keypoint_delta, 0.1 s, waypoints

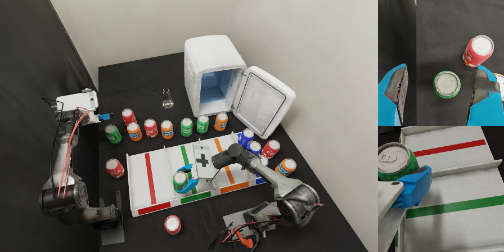R -28 858 269, -77 63 -11, -7 9 99, 74. L -418 756 558, -14 79 60, 98 3 20, 74. Camera 971, 1 83 56, 100 -2 0

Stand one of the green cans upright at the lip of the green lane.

R512529483490502554503494477 L500500500496500499505500501
